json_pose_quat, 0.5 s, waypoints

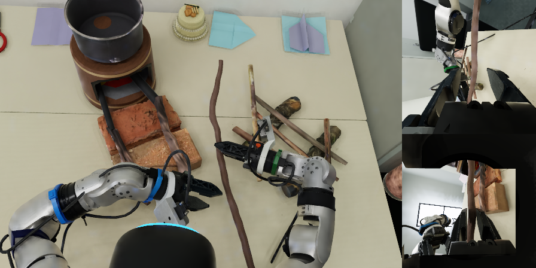R 339 -85 140, 31 93 -19, 22 -26 -94, 16. L 211 -67 171, -1 -90 -43, -27 42 -87, 46. Camera 6 -10 847, 45 -4 -89, 6 -100 7
{"right": {"position": [0.339, -0.085, 0.140], "rotation": [0.608, -0.770, 0.007, -0.194], "gripper": 0.016}, "left": {"position": [0.211, -0.067, 0.171], "rotation": [0.078, 0.113, -0.839, 0.526], "gripper": 0.046}}

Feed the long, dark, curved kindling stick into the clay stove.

{"right": {"position": [0.337, -0.085, 0.140], "rotation": [0.610, -0.769, 0.006, -0.192], "gripper": 0.000}, "left": {"position": [0.210, -0.071, 0.169], "rotation": [0.079, 0.113, -0.839, 0.526]}}
